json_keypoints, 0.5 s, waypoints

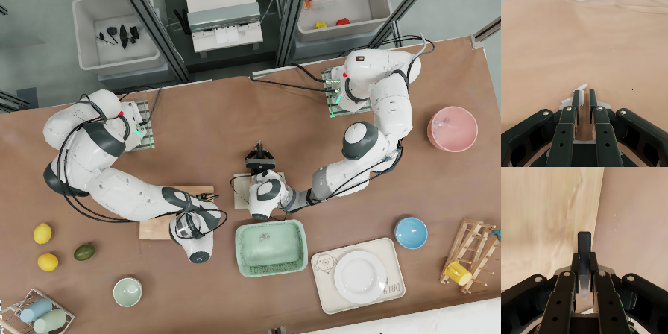R 337 -216 63, -57 0 -82, -82 2 57, 13. L 158 70 14, -85 18 -50, 20 98 0, 14. Camera 344 -4 1380, -7 1 -100, 18 98 0
{"right": {"points": [406.0, -216.4, 161.9, 350.8, -216.7, 54.2, 324.1, -216.1, 72.7]}, "left": {"points": [259.4, 48.7, 74.5, 161.3, 86.6, 14.4, 154.3, 53.2, 14.4]}}

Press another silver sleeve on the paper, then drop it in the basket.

{"right": {"points": [406.1, -216.4, 162.0, 345.7, -216.6, 57.8, 329.3, -216.2, 69.2]}, "left": {"points": [250.6, 49.4, 76.7, 152.4, 87.0, 16.5, 145.5, 54.2, 16.5]}}
